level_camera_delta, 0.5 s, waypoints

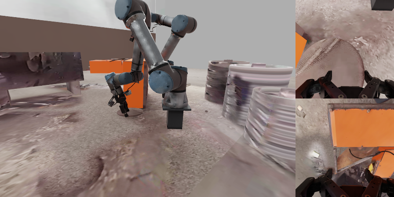R -168 -108 1566, -47 88 2, -5 -1 -100, 88. L -152 439 997, 33 94 4, 4 3 -100, 88. Camera 453, 0 30 95, 100 0 0

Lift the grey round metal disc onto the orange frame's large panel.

L499497506501499494500
